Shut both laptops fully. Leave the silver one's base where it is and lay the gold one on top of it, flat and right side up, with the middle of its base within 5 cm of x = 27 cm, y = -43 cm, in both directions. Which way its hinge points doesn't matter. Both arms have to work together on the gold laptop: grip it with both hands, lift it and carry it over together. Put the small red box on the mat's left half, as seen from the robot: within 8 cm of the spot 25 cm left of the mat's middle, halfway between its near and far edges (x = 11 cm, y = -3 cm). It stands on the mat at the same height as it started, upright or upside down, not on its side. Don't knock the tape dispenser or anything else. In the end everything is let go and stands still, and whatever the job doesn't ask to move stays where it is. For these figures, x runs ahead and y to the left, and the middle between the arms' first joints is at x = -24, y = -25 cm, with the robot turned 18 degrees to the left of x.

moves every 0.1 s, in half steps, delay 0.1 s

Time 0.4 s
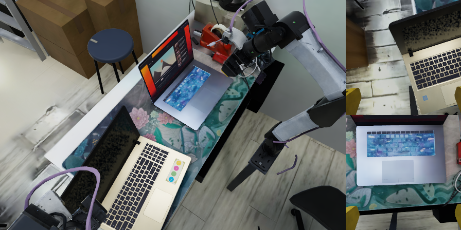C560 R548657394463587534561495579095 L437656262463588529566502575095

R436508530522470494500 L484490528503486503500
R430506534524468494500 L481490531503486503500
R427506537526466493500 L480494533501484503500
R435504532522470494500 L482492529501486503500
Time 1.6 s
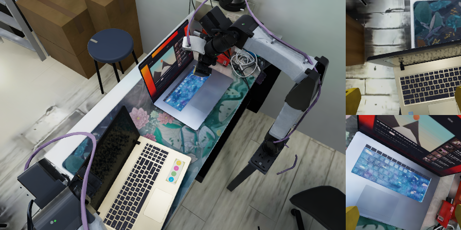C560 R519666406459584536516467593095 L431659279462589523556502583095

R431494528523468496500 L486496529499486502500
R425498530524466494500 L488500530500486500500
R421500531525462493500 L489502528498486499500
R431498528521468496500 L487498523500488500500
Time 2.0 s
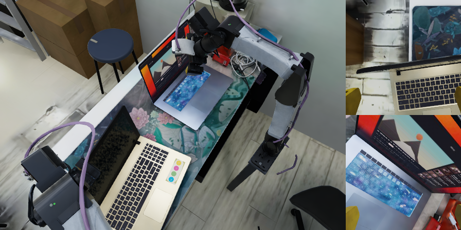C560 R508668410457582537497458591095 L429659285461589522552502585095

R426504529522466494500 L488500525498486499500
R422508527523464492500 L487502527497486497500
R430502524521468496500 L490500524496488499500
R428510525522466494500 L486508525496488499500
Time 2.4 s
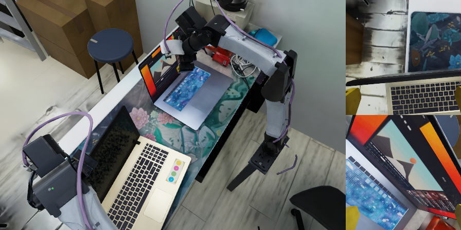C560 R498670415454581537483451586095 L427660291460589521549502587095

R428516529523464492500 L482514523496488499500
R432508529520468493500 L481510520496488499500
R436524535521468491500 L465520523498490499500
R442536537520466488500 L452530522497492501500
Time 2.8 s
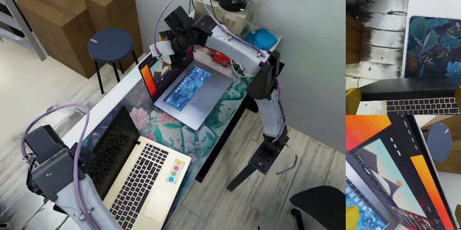C560 R488672420451579538469444576095 L424662296460590519545502589095

R448538537519468490500 L446532522497494501500
R470556527517466483500 L455546514
R492572514515462478500 L466556504498496499500
R523554492510464476500 L507550483
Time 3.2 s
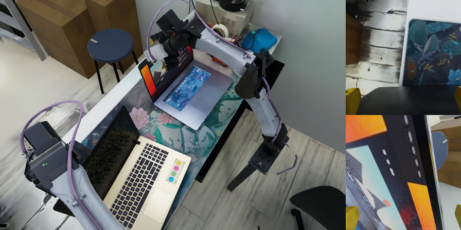C560 R482681425452580537451441564095 L418671300462591516544503590095

R548534476502468473500 L540530471501498503500
R556504467498476478500 L555506466502500505500
R577498449489482474500 L581508448
R591496433484486470500 L593518445491498490500
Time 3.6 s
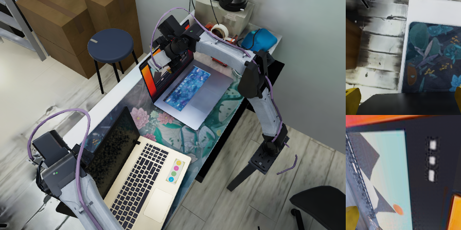C560 R484685425453581536440441554095 L420673299455587521544501590095

R607496422479488466500 L607526437487498484500
R592500431480492470500 L591528444486496481500
R593506429479494472500 L591532444484496476500
R594510426477496471500 L596534444481496473500
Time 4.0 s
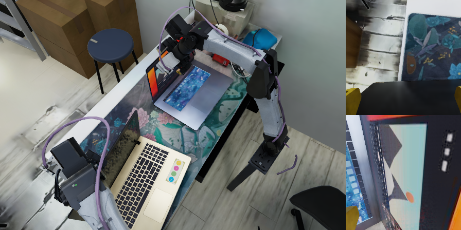C560 R494683419459586531432448553095 L429672294454586522544501590095

R607512416475498471500 L610536436478498468500
R594514428476498473500 L597534440480498468500
R594522426477498471500 L597538440480498468500
R596530427475498471500 L602542440480498468500
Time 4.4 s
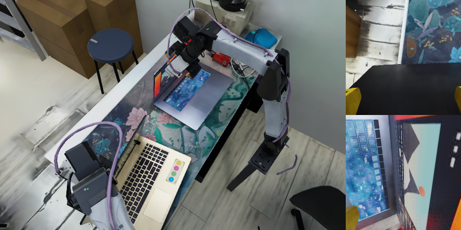C560 R504682411465590527429456555095 L440675289460590518543501590095

R606536419473498470500 L611548432479498466500
R593534429475498471500 L595540441480498468500
R593544429473498470500 L590544443482500469500
R594554428474498468500 L589550445482500469500
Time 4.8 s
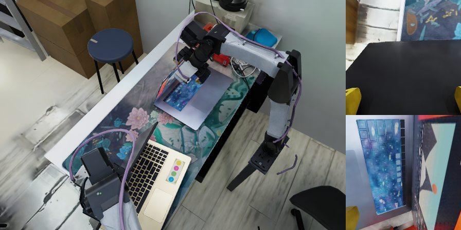C560 R513684405470593523426462556095 L450680284469594513543501590095

R603564421471498465500 L599558441482500469500
R588556432474498468500 L581546448483500474500
R584564435472498467500 L574550450483498474500
R584574435473500465500 L571556451483498474500
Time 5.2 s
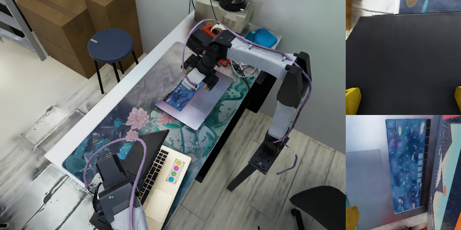C560 R521690398476595518424470558095 L460686280477597510543501590095

R593584429471500465500 L582570447481500471500
R578568441474500468500 L568556454484500474500
R568568450477500471500 L559558459484500476500
R561568455478500474500 L554562463487498478500
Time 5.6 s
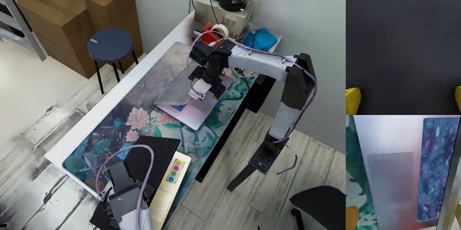C560 R530700391487599510422484560095 L468696276488599504544501590095

R564580454478500474500 L556574462486498475500
R552564463483500478500 L548558467488498480500
R542564470487500484500 L539558473491498486500
R538572474488498487500 L535566477494500489500
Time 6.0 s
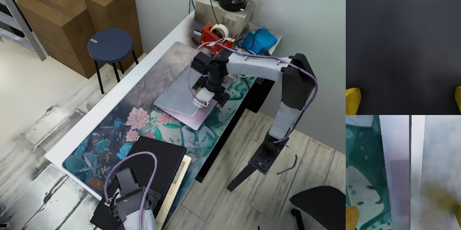C560 R536709387495600504421493561095 L473705273495600500544502590095

R539588473490498487500 L535582477493500491500
R532568478491498490500 L529560481495498491500
R524562484493500491500 L520550487496498494500
R515560489494500493500 L514548493
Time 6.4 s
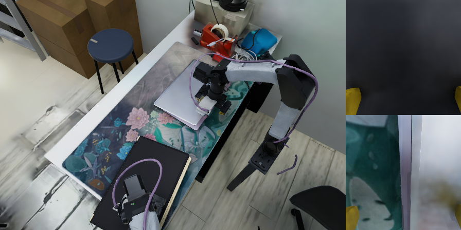C560 R540720384498600502421497561095 L478716270498600499544501590095

R514558491494500493500 L512544492
R512552492494500493500 L509534493495498496500
R512538492494500493500 L507488494
R512528492496500494500 L507454492
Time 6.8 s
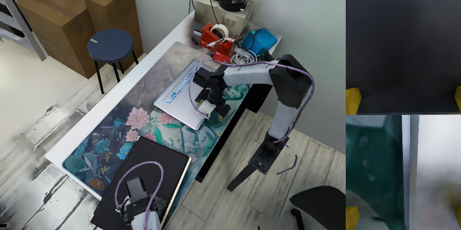C560 R541727384498600501421498561095 L478721270499600499544502590095

R512526492494500493500 L507436492
R514508491494500493500 L507442492
R516494487492500493500 L510462487495498496500
R518484488492500493500 L513484477491498494500
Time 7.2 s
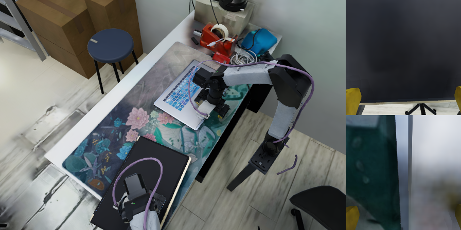C560 R540727385497600502421496561095 L477714272498600501544500590095

R518474488493500491500 L513490479491498494500
R515468489494500493500 L510490485495498496500
R512466492496500494500 L508490486495498496500
R513466490495500496500 L506490490
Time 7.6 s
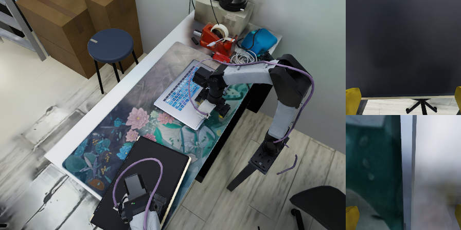C560 R540725384499600501421498561095 L479714270500600498544502590095

R513466490495500496500 L504490495
R513466490495500496500 L501492498
R512468492495500496500
R512474492495500496500
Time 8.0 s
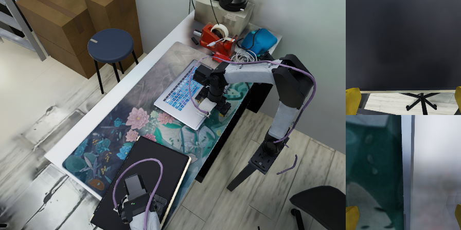C560 R541722384499600501421498561095 L479713269501600497544502590095

R513480490495500496500
R513484490495500496500
R512486492
R509486493
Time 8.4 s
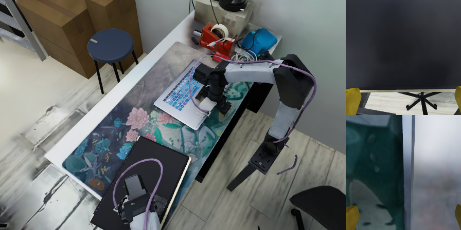C560 R541721384499600501421499561095 L479713269501600497544502590095

R509486493
R509486493
R506490496
R504496495
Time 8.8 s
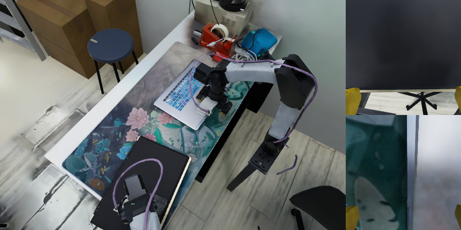C560 R542719383500600500421500561095 L479713269501600497544502590095

hold
hold
hold
hold
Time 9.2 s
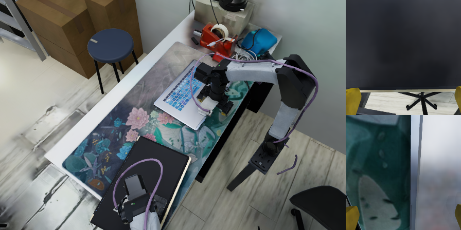C560 R542719383501600499421501561095 L479713269501600497544502590095

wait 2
R488486476503500510460 L484498496511498500492
R481470451503502519460 L467494491520496497492
R476458432504504527475 L455492484527496496495
R479470444502504522495 L471502482519500495500
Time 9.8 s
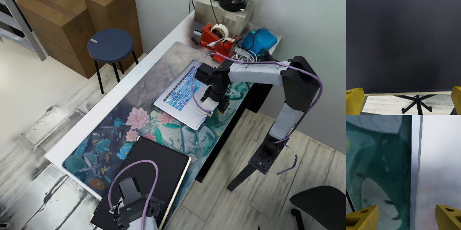C560 R541715378494600501420494560053 L474710269499600507539494592087

R478476446501508524500 L477506482520506493500
R476480443501510524500 L474506483523508490500
R474474429501510529500 L465504480530504490500
R466470424502510538500 L458500481536504491500
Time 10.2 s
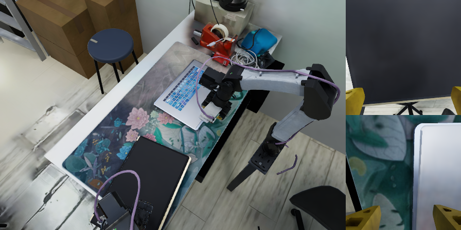C560 R538710370484599503421485560051 L468710266501599517536484592087

R461474424501512541500 L457498483540506490500
R465486441501512535500 L468498489536510491500
R461494441500514537500 L466498493540510492500
R456498437502516544500 L461498495545512490500
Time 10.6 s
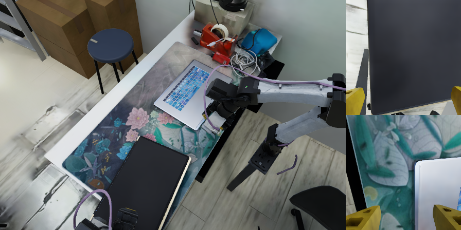C560 R534705356465594504426470560051 L459707261504594535531466589087

R463502453503514536500 L468502498536508491500
R458494455504516543500 L464504503542508493500
R448490453507520548500 L457500511549508496500
R457492463505518541500 L460498510542506497500
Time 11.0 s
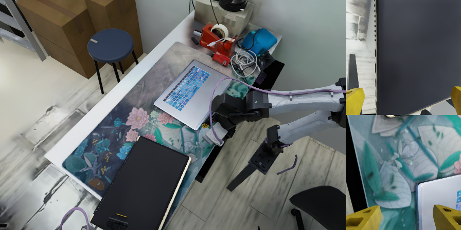C560 R532707344451587506432458560051 L452709258508586551526449582087

R452486459506518545500 L456508513544504498500
R445482459504522553500 L456512519549504500500
R454484464504518545500 L463510517543504500500
R450480458501520550500 L457516515546500499500
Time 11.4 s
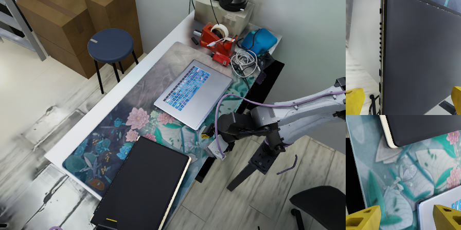C560 R529709333438578506438446557051 L445713258510575565522435572087

R442470455503524557500 L451516519551500501500
R451474461501520550500 L457512515543498500500
R452478457501520552500 L459516516545498501500
R448472464499524556500 L460512520549496502500
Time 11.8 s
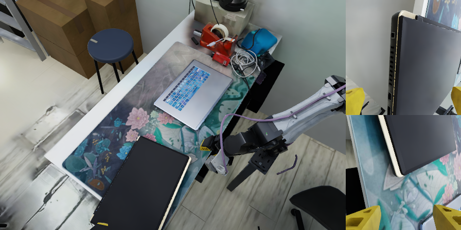C560 R524708326426567511450435557051 L439717258511563577519423561087

R456474465498522549500 L463510517542496502500
R461478469494520547500 L474512522539496500500
R461476478492520546500 L480506529536496502500
R466486478494518543500 L481506531536496502500
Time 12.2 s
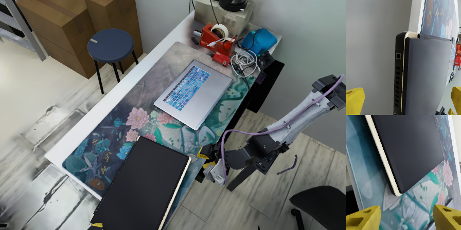C560 R521710319419556514459427555051 L435720260510552585517415550087

R474484485492516536500 L488504525529498499500
R476480490489514532500 L495502524525498497500
R479480494490514530500 L500502526521498496500
R483490493491512527500 L502504527519498495500
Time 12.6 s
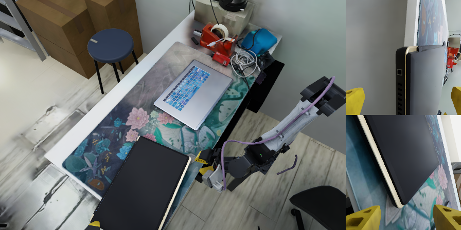C560 R518711316414548516468423556051 L432721263507543590518411542087

R487496495491510522500 L507508526518498492500
R489492496491510522500 L513510522519498490500
R487490495491510522500 L517512522518498488500
R490492494491510522500 L517512522518498488500
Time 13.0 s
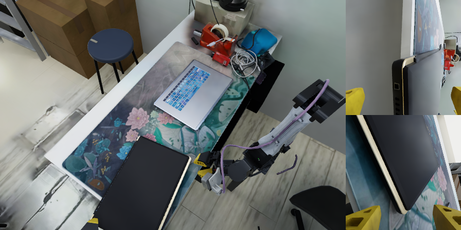C560 R517714314412545517471422556051 L430722265506540592518409538087

R492492499492510520500 L516510519515500489500
R495486502491510518500 L516506515514500491500
R494482504491510516500 L516504509512500492500
R494480504491510516500 L519504507510500491500
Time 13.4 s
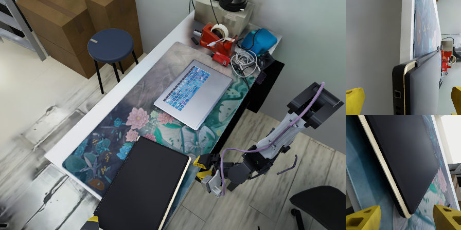C560 R516715313411543517473421556051 L430723267505537593518408536087

R494482504492508514500 L521504506511502489500
R496484505492508514500 L521504506511502489500
R497488503493506512500 L519504506508502490500
R497492501494506509500 L516502504505502493500
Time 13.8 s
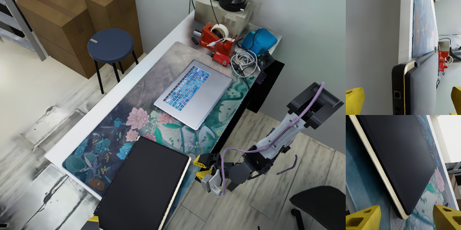C560 R516714314410540519477421557051 L431723267506535594515407534087

R498492499496504505500 L507500503
R498494499
R498496499
R498496499
